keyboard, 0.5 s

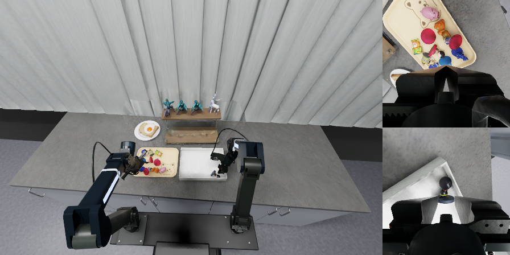R 175 916 403, -36 91 -21, -42 -36 -83, 30. L -281 780 372, 1 94 35, -61 29 -74, 0. Camera 987, 0 77 63, 100 0 0

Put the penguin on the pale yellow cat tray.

R> a15 f36 s4 i2 q2 j4 x1
